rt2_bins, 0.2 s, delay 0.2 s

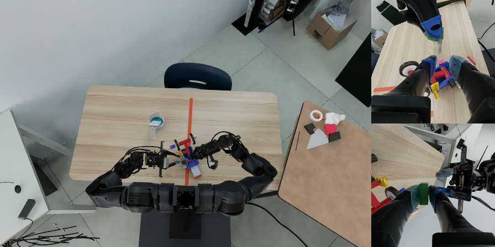R 194 -16 226, -29 81 -52, -33 42 84, 9. L 185 44 224, 9 -94 -33, -93 4 -38, 16. Camera -41 -6 1324, 35 1 -94, 2 -100 -1

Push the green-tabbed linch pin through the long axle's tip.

0 128 128 128 128 128 128 255 127 132 130 128 129 128 209
